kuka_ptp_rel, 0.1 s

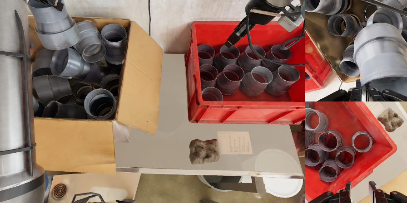R joints 90 -79 65 -83 -80 -49, 591 -122 434, 12 17 -98, -76 65 2, 36. L joints 96 -77 55 -88 -111 26, 629 410 525, 35 -32 -88, 42 89 -15, 9. Camera 169 111 890, 40 3 -91, 3 -100 -2

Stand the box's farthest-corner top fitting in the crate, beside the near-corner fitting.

R: PTP_REL {A1 0.30, A2 0.84, A3 -1.96, A4 0.51, A5 0.79, A6 0.23}
R: GRIP(36.0)
L: PTP_REL {A1 -2.14, A2 -1.17, A3 1.77, A4 -0.77, A5 -0.97, A6 1.14}
L: GRIP(0.3)
